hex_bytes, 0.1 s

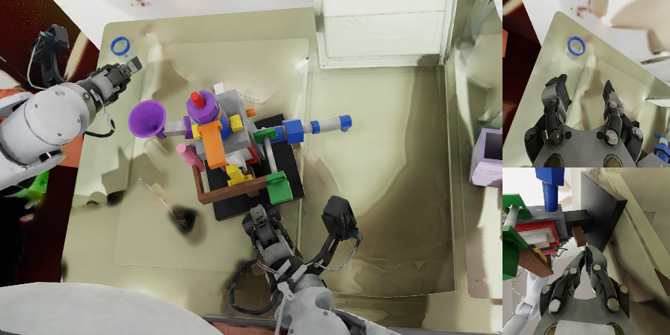R -177 794 221, -41 30 86, 13 95 -28, 0. L -415 778 480, 13 68 72, 88 -41 23, 60. Camera 847, -21 92 34, 97 23 0

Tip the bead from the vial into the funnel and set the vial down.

8017FD7FB800800800FFF82C7CE8518438AF89E7D5
